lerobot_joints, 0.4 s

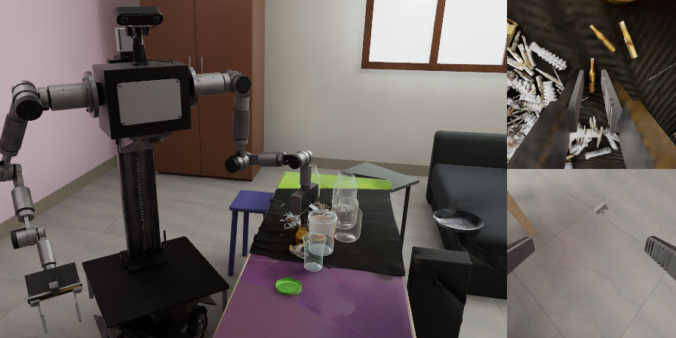R joints 72 -70 -96 -75 24 5 -3, 393 -394 -48, 77 2 -64, 1 -100 -1, 92. L joints -87 -91 68 -105 0 102 -6, 350 538 13, 1 1 -100, 46 -89 0, 15. Torso joints 511. Base. Camera 1653 -445 860, -82 47 -34, 50 87 0
{"right_j1.pos": 72.4, "right_j2.pos": -70.3, "right_j3.pos": -96.4, "right_j4.pos": -74.7, "right_j5.pos": 23.7, "right_j6.pos": 5.3, "right_j7.pos": -2.7, "right_grip.pos": 100, "left_j1.pos": -87.4, "left_j2.pos": -91.1, "left_j3.pos": 68.4, "left_j4.pos": -105.4, "left_j5.pos": 0.1, "left_j6.pos": 102.0, "left_j7.pos": -6.0, "left_grip.pos": 16, "t1.pos": 510.9, "forward.pos": 0.0, "left.pos": 0.0, "turn_left.pos": 0.0}

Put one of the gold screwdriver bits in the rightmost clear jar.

{"right_j1.pos": 72.4, "right_j2.pos": -70.3, "right_j3.pos": -96.4, "right_j4.pos": -74.7, "right_j5.pos": 23.7, "right_j6.pos": 5.3, "right_j7.pos": -2.7, "right_grip.pos": 100, "left_j1.pos": -87.3, "left_j2.pos": -91.1, "left_j3.pos": 68.4, "left_j4.pos": -105.6, "left_j5.pos": 0.2, "left_j6.pos": 102.2, "left_j7.pos": -6.0, "left_grip.pos": 0, "t1.pos": 510.9, "forward.pos": -0.2, "left.pos": 0.0, "turn_left.pos": 0.0}
